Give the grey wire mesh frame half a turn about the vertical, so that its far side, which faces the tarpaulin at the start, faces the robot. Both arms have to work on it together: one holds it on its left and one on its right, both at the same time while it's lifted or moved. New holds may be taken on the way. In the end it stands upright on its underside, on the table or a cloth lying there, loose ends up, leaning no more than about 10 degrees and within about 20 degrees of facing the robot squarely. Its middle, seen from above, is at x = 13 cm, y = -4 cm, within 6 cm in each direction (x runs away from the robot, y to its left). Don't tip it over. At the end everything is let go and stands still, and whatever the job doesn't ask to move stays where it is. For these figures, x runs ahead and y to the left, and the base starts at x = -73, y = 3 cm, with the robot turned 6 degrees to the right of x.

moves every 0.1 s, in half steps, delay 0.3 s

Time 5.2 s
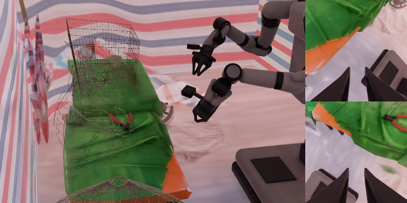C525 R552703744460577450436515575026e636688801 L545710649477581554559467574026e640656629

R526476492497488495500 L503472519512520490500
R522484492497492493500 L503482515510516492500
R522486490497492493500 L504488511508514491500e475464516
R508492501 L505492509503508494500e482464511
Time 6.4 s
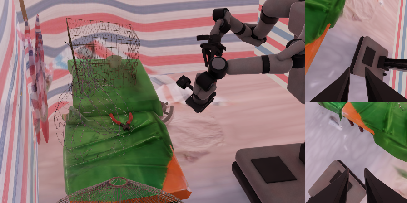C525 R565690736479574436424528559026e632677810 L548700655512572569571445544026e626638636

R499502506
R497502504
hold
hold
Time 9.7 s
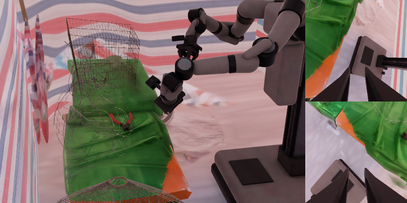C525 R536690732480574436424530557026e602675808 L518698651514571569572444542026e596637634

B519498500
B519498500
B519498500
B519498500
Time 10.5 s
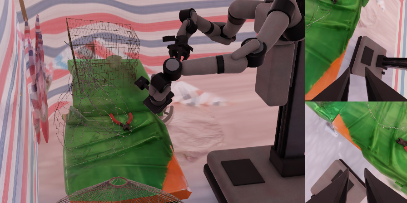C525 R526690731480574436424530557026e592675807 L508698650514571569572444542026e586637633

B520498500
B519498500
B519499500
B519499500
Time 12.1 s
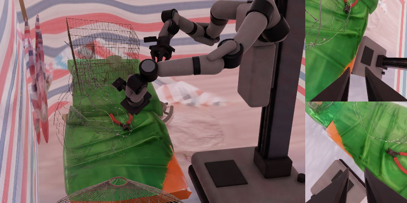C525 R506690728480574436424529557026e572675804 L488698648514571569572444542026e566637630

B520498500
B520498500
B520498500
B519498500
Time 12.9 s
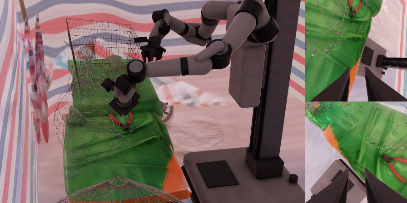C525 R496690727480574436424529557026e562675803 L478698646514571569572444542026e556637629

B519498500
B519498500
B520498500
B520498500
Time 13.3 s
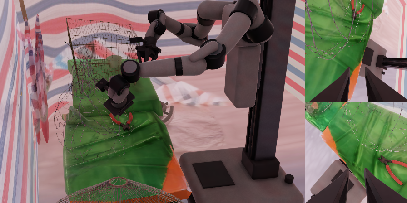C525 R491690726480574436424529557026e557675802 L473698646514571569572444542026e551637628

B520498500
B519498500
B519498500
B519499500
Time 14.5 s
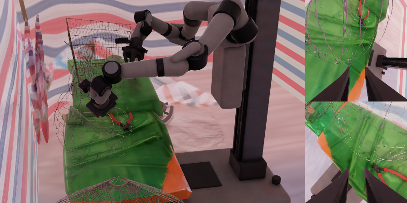C525 R476690724480574436424529557026e542675800 L458698644514571569572444542026e536637626

B519498500
B519498500
B519498500
B520498500
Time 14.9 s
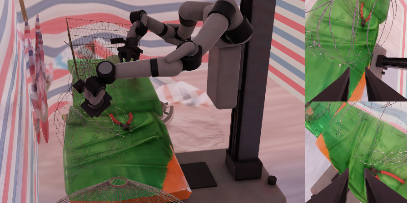C525 R471690724480574436424529557026e537675800 L453698643514571569572444542026e531637626

B520498500
B520498500
B519498500
B519498500
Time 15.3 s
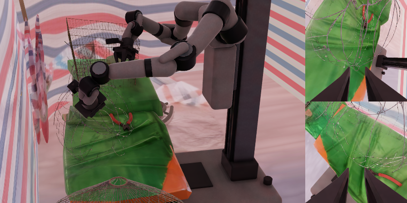C525 R466690723480574436424529557026e532675799 L448698643514571569572444542026e526637625

B519498500
B519498500
B519498500
B514499500
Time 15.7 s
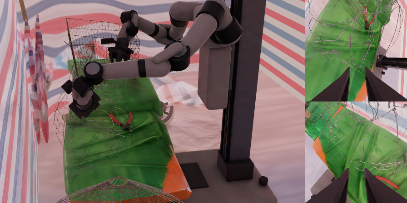C525 R461690723480574436424529557026e527675799 L443698642514571569572444542026e521637625

B510499500
B505499500
hold
hold
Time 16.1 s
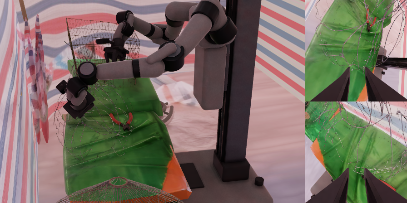C525 R457690722480574436424529557026e523675798 L439698641514571569572444542026e517637624

hold
R497520485 L506520521
R493542470498502498500 L515540543
R493544470 L518546546500498500500
R489538470e492480511 L518548538
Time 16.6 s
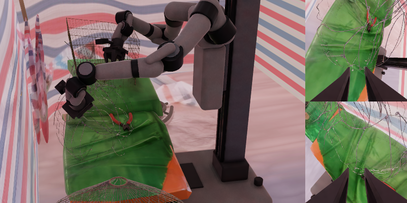C525 R456691721480574436423529557026e522675798 L438698642513570570572445542026e517638624

R490534466e486472512 L510542526e502506502
R491524484 L506528521e497496506
R487508492 L502516511
R493504493 L495502507
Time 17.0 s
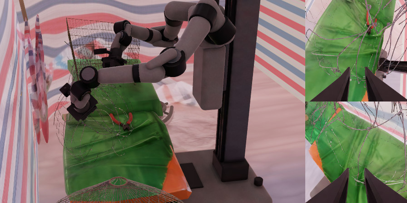C525 R456701713482574435425532557026e521675797 L441707652513570570571444542026e518641623

R497502491498500502474e497488506 L497502506500500502474
R497498495498500502474e497488508 L497502506500500500474
R499500504500500500489 L497502504500500500489
L499500504
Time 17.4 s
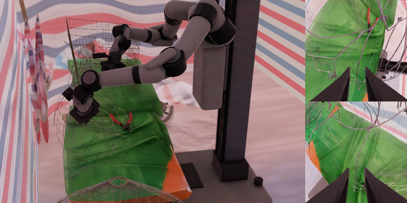C525 R454702712480573435424531558011e520673798 L442710653514570570571444543011e518641623

L499500504
hold
R500490500 L500492502
R500484500 L500484502
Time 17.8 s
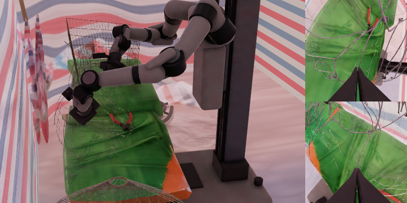C525 R454702712480573435424530558000e519672798 L442710653514570570571444543001e518641623

R500462498 L498462500
R500444498e479468506 L500442502
R498460498e483472507 L496456497
R496482497 L500480500
L504498499
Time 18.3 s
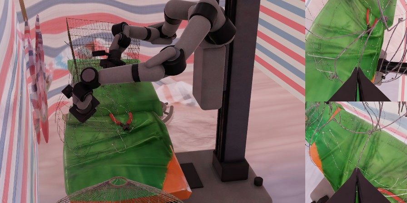C525 R454697713481574435425532558000e518671799 L442705654514571570571444543001e518639623

L505502495
L503500492
L503500492
L503500494
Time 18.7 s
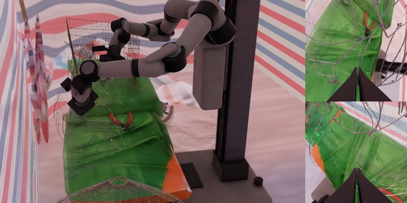C525 R454694712481573435424531558003e517668799 L441702655513571570572445542003e518637622

L501500494
L501500496
hold
R495500505500490500500 L516500499500490500499
R490500508500480500500 L533500498500480500499
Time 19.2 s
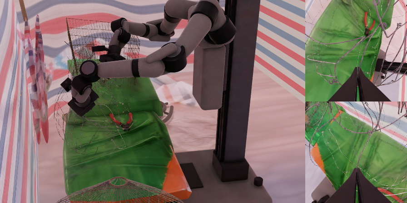C525 R454694712481573435424531558001e516666800 L441702655513570570572444542001e520637621

R488498512502470500500 L550502503500470502499
R483498513502464500500e474418520 L560504504500464502499
R482494509500462500500e472420511 L566504507500462500499
R476488508500462502500 L561500511500462500499
R475488504500462502500 L560500515500462500499
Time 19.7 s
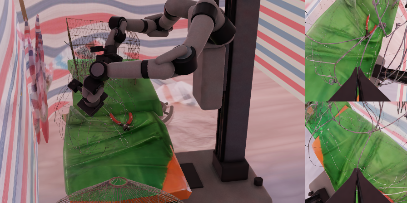C525 R452696714494573432415531541001e513659801 L451702655499570571561444556001e531636613

R474490499500462502500 L558500514500462500499
R474490496500462502500 L556502516498462502499
R475492494500462502500 L554502518498460500499
R475492490498462502500 L551502521498460500499
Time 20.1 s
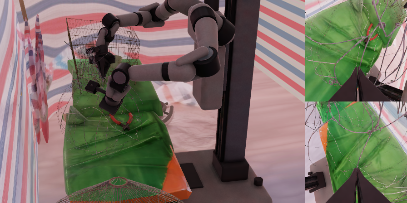C525 R448696715513574434406531516000e508649800 L464702658479569569543443570001e547633605

R476490486498462502500 L549502523498460500499
R479494482500460502500 L546504526498460500499
R477498480500460502500 L546508526498460500499
R480510476498462502500 L543518530498460500500
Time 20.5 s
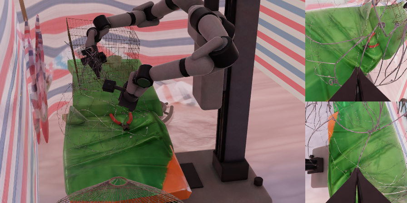C525 R443696714531574440406531489000e501647793 L474701664461569560522443579001e558625604

R482520475498462500500e460490436 L541530532498460500499
R487522480500470500500e467482445 L530530528498470498499
R488510486500480502500 L519524520500480498500
R487502492499492504500 L506518511500492502499e489508506
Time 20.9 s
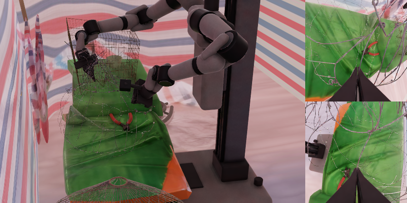C525 R440698711545573449411531466000e495647784 L483704670447569548501444583001e563622604

R494508497 L501518504
R496508501500500500526e495480493 L492508499498500502526
R495504503500500500526e495478495 L496504501500500500526
R494496501500502502518 L496502501500500500517
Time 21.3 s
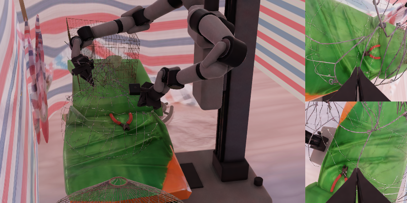C525 R439702708552573456416531455000e491646777 L487709673442570541491444582001e563626605

R497492495 L496500501
R499494496
R500496498 L499502504
hold
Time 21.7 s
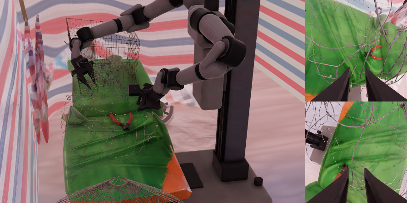C525 R439703709551574456416532456026e490644776 L487709672442570541490444583025e563626605

R486480510 L512482490
R474462522 L526464478
R474448534500506502500 L529454462497510508500
R481448537499510504500e506448521 L523454449496520513500
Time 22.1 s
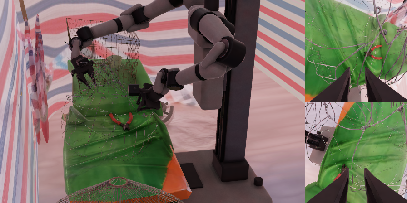C525 R438702709551574455416531456026e490642776 L487709672442570541491444582025e564623605

R500468535500516502500e516446535 L506470444491526517500
R507484532501520504500 L491486450491530519500
R518494525503520505500 L477496459490532521500
R524502523503520505500 L474500461490532521500
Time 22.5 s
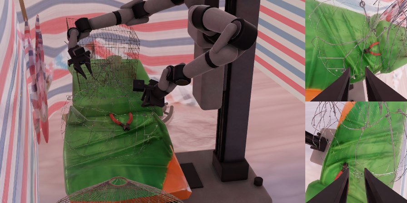C525 R434692715546574451413528461026e492636780 L492701664442567547505446584025e571611608

R525502521501520504500 L471498468492534521500
R523502520502520502500 L471500470493534519500
R525504519502520502500 L468500476493534519500
R528504515502520502500 L466500476492532521500
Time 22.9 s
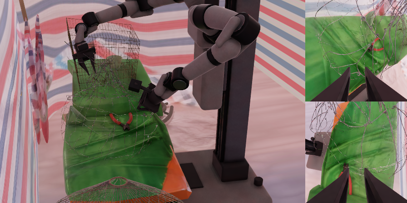C525 R438691718536576445407524473026e497630789 L487701655445562556532454583025e572609608

R528502515502520502500 L467502482494534521500
R527504517502520502500 L467502482495534519500
R528504515502520502500 L462502483495534519500e466522498
R528504513502520502500 L462502487494534521500e464522500
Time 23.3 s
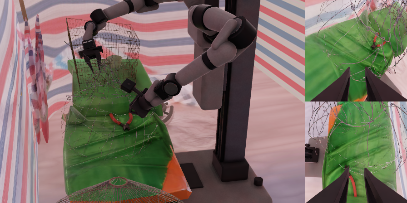C525 R443690720526577441403521485026e503626796 L480701650451558565557465574025e568612607

R528504511502520502500 L455492492492536523500
R528504511502520502500 L446482496494536525500
R528504511502520502500 L456496494494534521500
R529502509501520504500 L463506491493534519500
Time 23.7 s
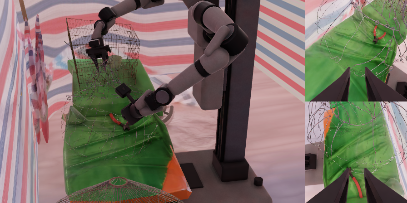C525 R448690721515577438402518499026e510622801 L472702645459556573577478560025e562618606

R529502507501520504500 L464508500493534519500
R529504507502520502500 L461504501495534519500
R530504505502520502500 L461504503495536519500
R530502503502520502500 L460506505495534519500
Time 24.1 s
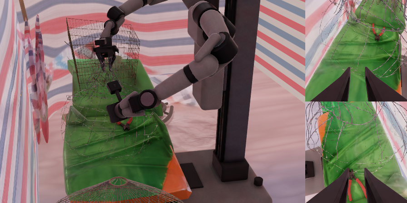C525 R454689721503577436402514512026e516618804 L463701642469555578591494541025e554625605

R528500501502518502500 L460506509495534519500
R526500503504518503500 L464506510493534517500
R518502503502512500500 L478504510496522509500
R516502503502508500500 L481502513498518510500
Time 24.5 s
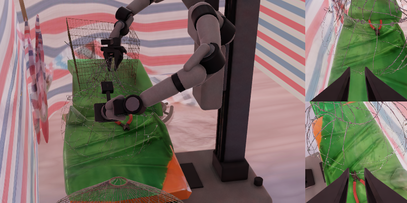C525 R459689721493576436404512524026e520615806 L455702641479555581598508521025e546633606

R514502502502510502500 L483506507496520511500
R519502497500510500500 L479504506496518509500
R514502498500508500500 L484502509499516508500
R510502500502508502500e507486495 L488502510499514508500
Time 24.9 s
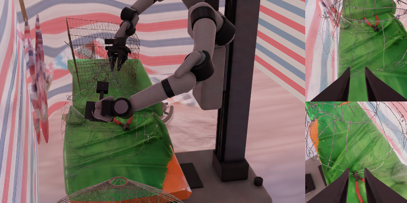C525 R462689721485577438406509534026e523613807 L449702642487557581598518503025e538640609

R511500498500506502500e507484493 L491504506497512506500
R503492494499506504500 L489504506497512506500
R499490494499506504500 L487502506497514508500
R507500495 L493502507497510506500
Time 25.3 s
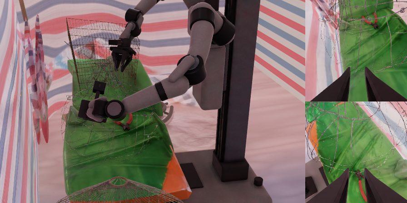C525 R466690721482577439408509538026e525612807 L446702643491557582597523495025e533644612

R509502497 L499504508
L502504502
hold
hold
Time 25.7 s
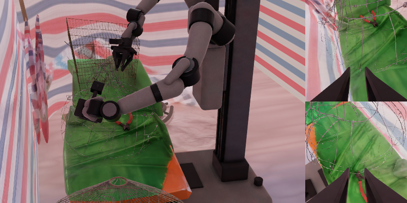C525 R466689720479577439409507541026e526611807 L444702644494558581596526488025e529647615

hold
R501524482 L508518524500500498500
R500544465498498498500 L514538545
R505550458497496493500 L515542551502498498500
R498548463 L508538546
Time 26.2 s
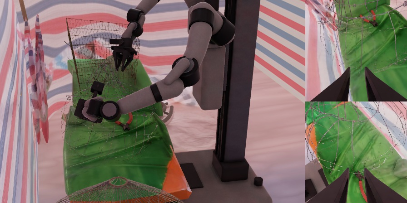C525 R465689720477577440409506542026e524612806 L444703645494559581596526488025e529647615

R492544466 L499530540
R494532475 L497520530
R498518486 L496508524
R497512493 L499508516
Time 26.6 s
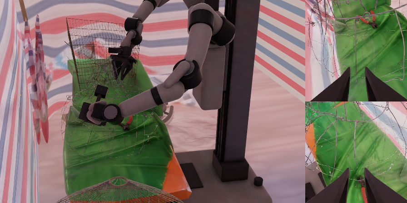C525 R465699712480576438409510541026e517619804 L446711653494558581596525489025e530649615

R496508497502500502475 L500506510500500500474
R498506498502500500475 L501504508500500500474
R498504500502500500489 L499502506500500500489
L499500506
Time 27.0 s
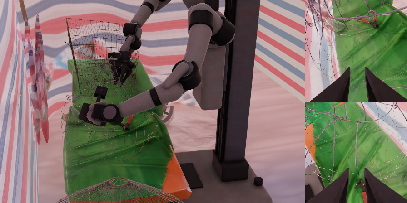C525 R465701710481576438409510541018e514622803 L446712656494558581596526488018e530650616

L499500506
L499502506
R502496498 L501494506
R502488500 L501484506
R502466500 L501462504
